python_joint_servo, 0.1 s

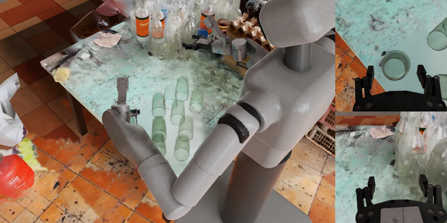R joints 1 8 -1 -100 8 27 7, 569 -222 195, 95 14 -28, 14 -99 -2, 70. L joints -7 37 8 -100 -8 47 -45, 481 230 137, 54 -45 -71, -64 -76 0, 69. Camera -251 725 1176, 46 -45 -76, -69 -72 2
right.servo_j([0.021, 0.142, -0.016, -1.752, 0.134, 0.477, 0.116])
right.gripper.move(0.070)
left.servo_j([-0.125, 0.653, 0.145, -1.739, -0.144, 0.820, -0.780])
left.gripper.move(0.069)

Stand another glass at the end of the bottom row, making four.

left.servo_j([-0.125, 0.647, 0.153, -1.725, -0.142, 0.804, -0.774])
left.gripper.move(0.070)
